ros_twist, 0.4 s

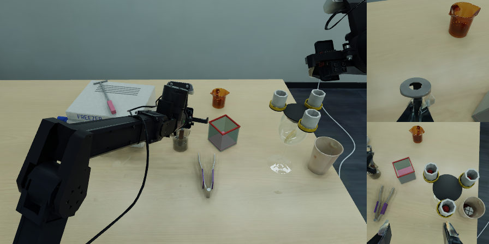R 362 -224 385, 70 12 -70, 18 -98 0, 49. L 589 25 105, 83 -22 -51, -26 -97 0, 7. Camera -34 30 605, 76 0 -65, -1 -100 0

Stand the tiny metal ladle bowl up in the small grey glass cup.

right_twist: {linear: {x: 0.000, y: 0.000, z: -0.002}, angular: {x: 0.00, y: 0.01, z: 0.00}}
right_gripper: {position: 0.050}
left_twist: {linear: {x: -0.003, y: -0.001, z: -0.010}, angular: {x: 0.01, y: 0.01, z: 0.00}}
left_gripper: {position: 0.000}
